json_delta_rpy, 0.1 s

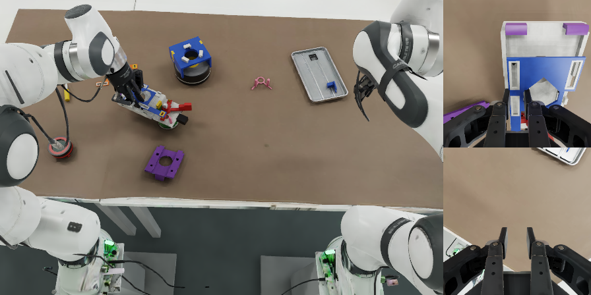R 384 -383 247, -1 1 -100, 63 -78 -1, 28. L 434 278 99, -11 -25 -96, 91 -42 1, 21. Camera -181 9 1031, 44 0 -90, 3 -100 2

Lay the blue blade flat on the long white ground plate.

{"right": {"position": {"x": -0.2, "y": 0.5, "z": -0.1}}, "left": {"grip": 0.00}}
